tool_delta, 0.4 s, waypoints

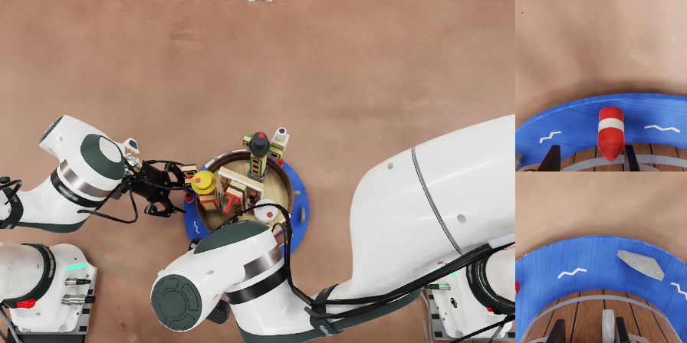R -74 733 57, 7 96 25, -94 -2 35, 44. L -196 786 185, 54 82 -19, 31 2 95, 54. Camera 849, 0 95 32, 100 0 0

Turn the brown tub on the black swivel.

R507501469500501500504 L488490421498502502534
